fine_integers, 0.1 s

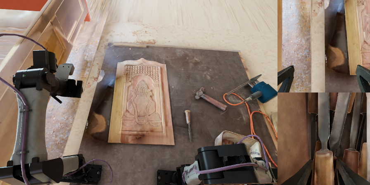R 61 -460 45, 27 1 -96, -20 -98 -6, 34. L 276 274 307, 47 0 -88, 0 -100 0, 90. Camera -90 -30 874, 55 2 -83, 7 -100 3
6118,-45966,4526,-30618,3196,-4222,3369,27589,27373,30680,30484,69,7594,8960

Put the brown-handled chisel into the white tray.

6285,-46331,12528,-30944,2893,-4366,4008,27584,27366,30686,30479,68,7596,8960
